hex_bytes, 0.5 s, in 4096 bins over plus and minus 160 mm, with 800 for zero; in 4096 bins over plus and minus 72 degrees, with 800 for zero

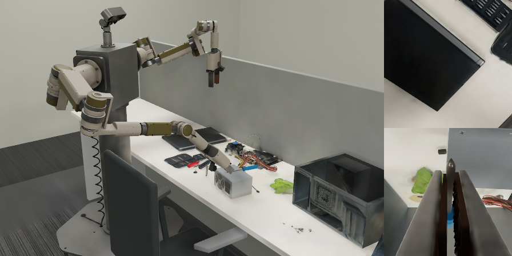R 161 760 1565, 61 72 32, -50 3 87, 3. L 117 522 2134, 0 100 -1, -37 -1 -93, 84. Camera 907, 0 34 94, 100 0 0

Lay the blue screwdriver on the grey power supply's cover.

92EB617E08EC80B8E4FFF800800800800800800000
